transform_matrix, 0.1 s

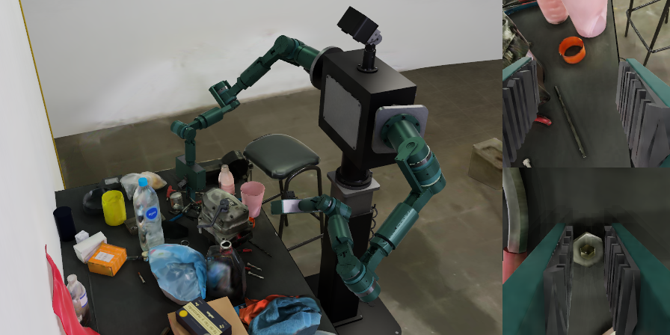R 494 -354 18, 6 2 -100, 34 -94 0, 15. L 263 60 205, 11 -77 -63, -98 2 -20, 40. Camera 866 1413 1391, -28 -78 -56, -94 34 0
right matrix: 0.937 0.344 0.062 0.494 0.343 -0.939 0.025 -0.354 0.067 -0.002 -0.998 0.018; gripper: 0.015
left matrix: -0.166 -0.980 0.114 0.263 -0.639 0.019 -0.769 0.060 0.751 -0.200 -0.629 0.205; gripper: 0.040

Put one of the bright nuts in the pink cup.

right matrix: 0.938 0.341 0.065 0.492 0.340 -0.940 0.024 -0.354 0.069 -0.001 -0.998 0.034; gripper: 0.010
left matrix: -0.166 -0.979 0.114 0.264 -0.639 0.019 -0.769 0.060 0.751 -0.201 -0.629 0.205
